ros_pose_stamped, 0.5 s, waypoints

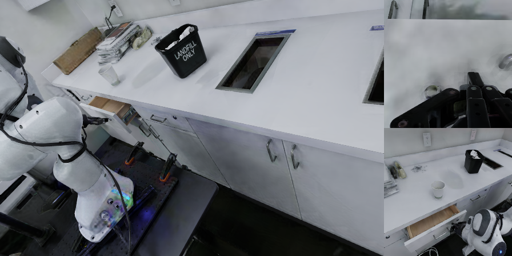R 309 546 -102, 70 -4 -71, 6 100 0, 0. Camera -19 -665 533, 41 63 -66, 51 -76 -41
pose: {position: {x: 0.3086, y: 0.5459, z: -0.1018}, orientation: {x: 0.026, y: 0.925, z: -0.013, w: 0.379}}
gripper: {position: 0.0000}

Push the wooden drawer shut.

pose: {position: {x: 0.4060, y: 0.5408, z: -0.1014}, orientation: {x: 0.022, y: 0.923, z: -0.010, w: 0.383}}
gripper: {position: 0.0002}
